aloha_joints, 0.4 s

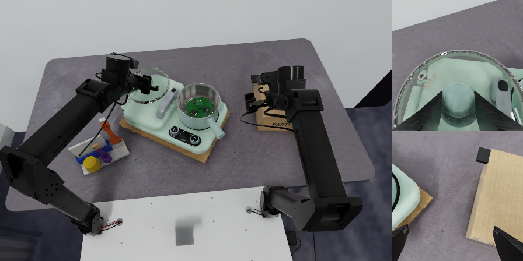R joints -3 66 70 -53 -7 -8, 311 -302 239, 64 8 -77, 13 -99 0, 87. L joints -26 92 84 -28 -3 0, 432 94 246, 72 -33 -61, -42 -91 0, 33. Camera -146 -44 865, 50 -3 -87, -9 -100 -1
[-0.459, 1.602, 1.467, -0.484, -0.044, -0.008, 0.37, -0.058, 1.148, 1.223, -0.933, -0.125, -0.142, 0.99]

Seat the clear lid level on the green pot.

[-0.567, 1.656, 1.563, -0.528, -0.054, -0.014, 0.17, -0.058, 1.148, 1.223, -0.933, -0.125, -0.142, 1.00]
